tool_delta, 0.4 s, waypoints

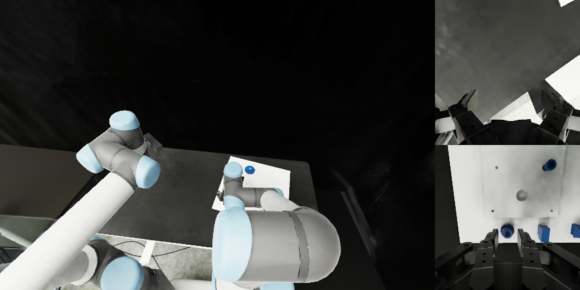R 83 916 482, 0 100 0, 95 -1 -30, 27. L -273 657 472, 0 100 3, 71 2 -70, 85. Camera 964, 2 71 70, 100 -3 0

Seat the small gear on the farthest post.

R501577443500500500501 L500500500
